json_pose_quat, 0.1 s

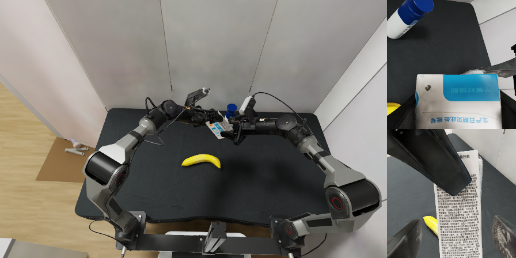R 324 -64 273, 33 77 -54, 89 -44 -8, 66. L 352 -11 282, 28 -75 -59, -28 -66 70, 62. Camera -139 47 940, 56 2 -83, 3 -100 -1
{"right": {"position": [0.324, -0.064, 0.273], "rotation": [0.280, -0.755, -0.449, -0.387], "gripper": 0.066}, "left": {"position": [0.352, -0.011, 0.282], "rotation": [0.407, 0.890, -0.071, 0.192], "gripper": 0.062}}

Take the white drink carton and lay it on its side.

{"right": {"position": [0.330, -0.056, 0.263], "rotation": [0.273, -0.759, -0.445, -0.389], "gripper": 0.062}, "left": {"gripper": 0.058}}
